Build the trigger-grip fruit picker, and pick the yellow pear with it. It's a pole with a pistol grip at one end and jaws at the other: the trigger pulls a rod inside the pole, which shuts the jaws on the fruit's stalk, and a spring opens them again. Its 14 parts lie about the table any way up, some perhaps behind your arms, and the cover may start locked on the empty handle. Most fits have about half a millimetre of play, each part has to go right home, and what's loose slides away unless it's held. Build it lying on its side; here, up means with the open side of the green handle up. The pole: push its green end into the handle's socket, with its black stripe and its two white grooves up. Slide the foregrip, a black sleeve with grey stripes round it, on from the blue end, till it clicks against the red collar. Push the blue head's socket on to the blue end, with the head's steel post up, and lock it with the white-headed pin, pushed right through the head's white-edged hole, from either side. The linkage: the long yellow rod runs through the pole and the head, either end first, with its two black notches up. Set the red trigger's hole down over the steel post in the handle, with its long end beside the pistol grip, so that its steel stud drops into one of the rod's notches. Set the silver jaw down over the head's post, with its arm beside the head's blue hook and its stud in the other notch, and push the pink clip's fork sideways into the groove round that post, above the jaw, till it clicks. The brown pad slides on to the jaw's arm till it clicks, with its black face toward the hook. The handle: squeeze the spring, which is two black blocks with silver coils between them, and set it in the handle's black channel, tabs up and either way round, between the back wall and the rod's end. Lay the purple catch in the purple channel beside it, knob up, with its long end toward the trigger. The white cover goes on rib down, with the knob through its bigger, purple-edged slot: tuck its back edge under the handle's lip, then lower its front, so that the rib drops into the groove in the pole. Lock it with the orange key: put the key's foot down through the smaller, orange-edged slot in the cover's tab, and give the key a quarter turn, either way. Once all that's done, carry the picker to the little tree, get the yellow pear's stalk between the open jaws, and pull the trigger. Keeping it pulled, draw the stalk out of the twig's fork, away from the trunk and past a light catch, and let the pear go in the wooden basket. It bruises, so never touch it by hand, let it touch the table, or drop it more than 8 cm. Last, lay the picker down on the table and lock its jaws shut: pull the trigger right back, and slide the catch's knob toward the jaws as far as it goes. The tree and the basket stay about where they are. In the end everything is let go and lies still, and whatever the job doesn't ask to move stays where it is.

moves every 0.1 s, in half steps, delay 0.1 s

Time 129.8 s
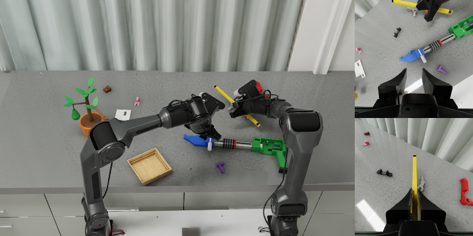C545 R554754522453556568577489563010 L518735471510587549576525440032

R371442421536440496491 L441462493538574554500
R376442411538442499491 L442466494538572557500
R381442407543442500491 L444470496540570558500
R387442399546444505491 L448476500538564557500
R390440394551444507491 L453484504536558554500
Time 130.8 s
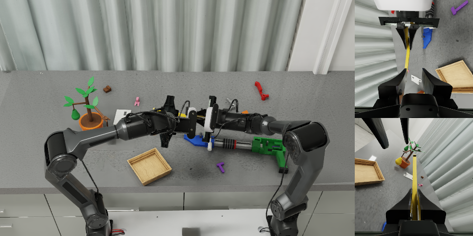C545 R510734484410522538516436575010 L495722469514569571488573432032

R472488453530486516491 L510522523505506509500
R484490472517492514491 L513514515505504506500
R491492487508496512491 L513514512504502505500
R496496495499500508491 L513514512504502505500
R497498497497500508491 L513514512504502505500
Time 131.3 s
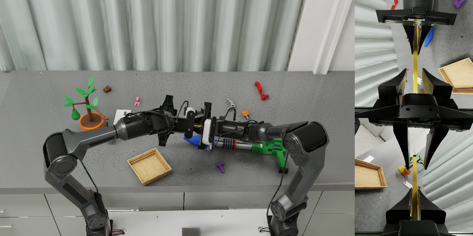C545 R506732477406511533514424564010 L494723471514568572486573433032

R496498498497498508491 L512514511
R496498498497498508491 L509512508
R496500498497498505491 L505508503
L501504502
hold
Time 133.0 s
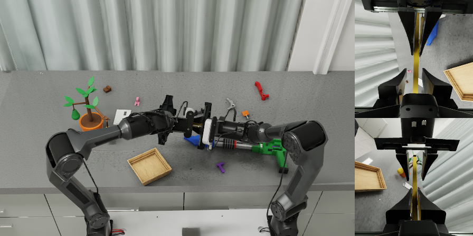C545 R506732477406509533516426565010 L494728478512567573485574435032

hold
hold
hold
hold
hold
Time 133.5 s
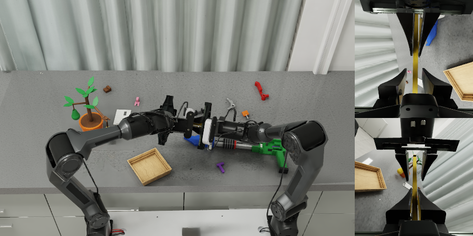C545 R506732477406509533516426565010 L494729477513567573484574435032

hold
hold
L500498500500500500467
L500498500500500500467
L500498500500498500482
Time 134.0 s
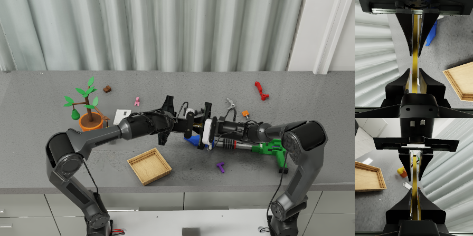C545 R506732477406509533516426565010 L494729477513567573484574435014

L500498500500498500491
L500498500500498500491
L500498500500498500491
hold
hold
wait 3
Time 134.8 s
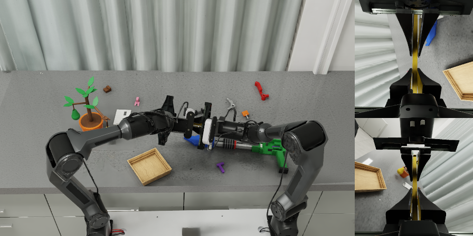C545 R506732477406509533516426565010 L494729477513567573484574434009

hold
R500500500500502500540
R500500500500502500540
R501500502500502500540
R503502503500502500539
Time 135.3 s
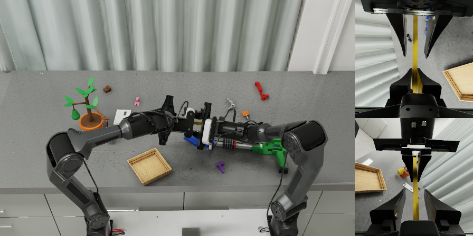C545 R505732477406508533516426565046 L494729477512568573485574434009

R501502502502500499524
R501500502502500499510
hold
hold
hold
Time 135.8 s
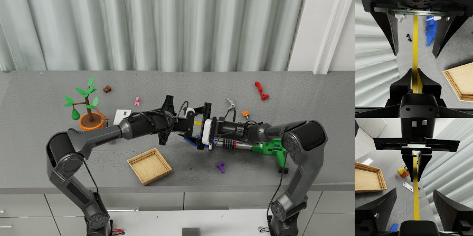C545 R505732477406509533516426565077 L494729477512567573485574434010

hold
hold
R509492498
R516484494
R525472492
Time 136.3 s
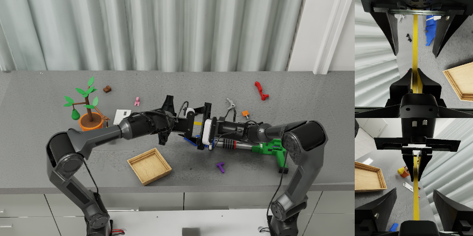C545 R506732477406509533516426565077 L494729477512567573484574434010

R531466490
R526472491
R520480493
R513490497 L484504506491496502491
R508496501 L471506512484494503491
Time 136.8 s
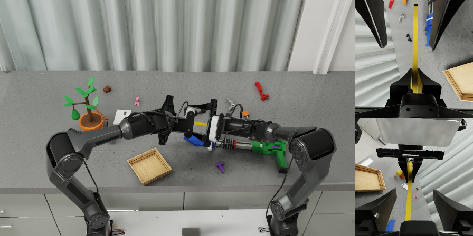C545 R510726475406508532515425564077 L494729477512568573484574434010

R505498503 L455506515472490501491
R504500505 L449506515463488500491
R512498526498512494500 L452506512455494494491
R522496547501522489500 L458506510450500488491
R538488578504536480500 L475520508445508479491
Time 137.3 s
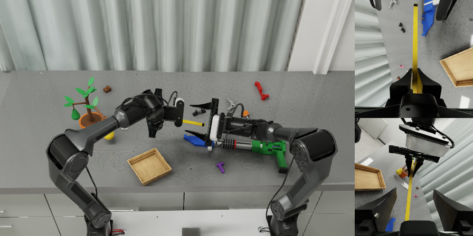C545 R511726476407510534515425565077 L483729481506581558488558419010

R553480599509544477500 L492534509444514472491
R576472616512556471500 L509548513448516461491
R594468625514564470500 L520554517451516452491
R613470622514570470500 L524550522457510444491
R626474616512572468500 L525542526465506441491
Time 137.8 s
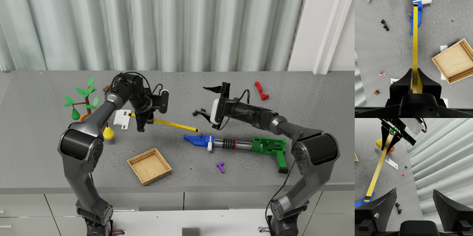C545 R525723497427522564522418553077 L477739486523594525490528404010

R641482603508572467500 L525540523469502445491
R652488591503572463500 L524542516474502451491
R661504567491570462500 L515554508474504464491
R665518551483568459500 L507560505477506473491
R663542524467560455500 L501554504482504479491
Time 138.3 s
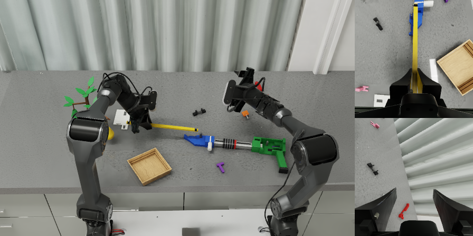C545 R553722515472533590525412541077 L475753492542590506491511401010

R660558502452556454500 L500542503487502479491
R642580465432542458500 L523530499487502479491
R625592440419532464500 L544522493486502478491
R589594413411512473500 L561516488485500476491
R560594395406500483500 L566510485486500478491
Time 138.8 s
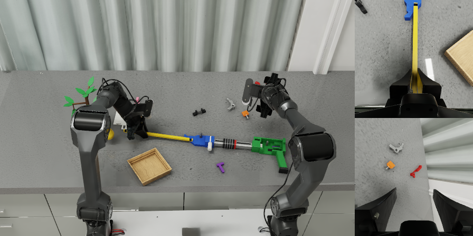C545 R582736511512569571524428565077 L472765494543590497487503401010

R530588387411488495500 L554502486489498481491
R512582385416482504500 L539494487493498482491
R504574394427480507500 L532488488494496484491
R500568402434482509500 L531488490494496484491
R501556415444484509500 L529486488494496484491
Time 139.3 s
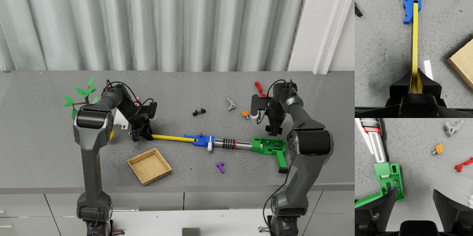C545 R585750491506596527521472594077 L476768494545589495486501401010

R500550421451486508500 L529486488493496485491
R503536439463490503500 L528486489493496485491
R506526455473492499500 L522486492494496487491
R508520467479494497500 L516486494497496490491
R510520468480494496500 L510488494496498493491
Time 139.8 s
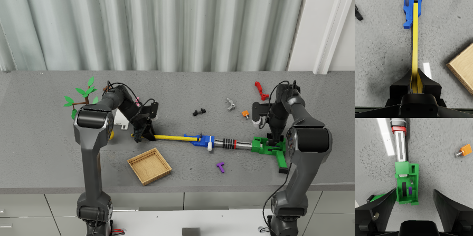C545 R584755483499599512518488598077 L479768493549587494487500401010

R510518468480494496500 L506490495
R510518468480494496500 L502492496
R508514472483496496500 L500494500
R507510481489496496500 L498496501
R506504489493498495500 L498496501
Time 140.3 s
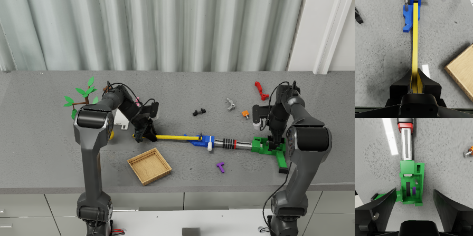C545 R584757481499600507516494598077 L480767492551586492488498401010

R505502496 L500496503
hold
hold
hold
hold
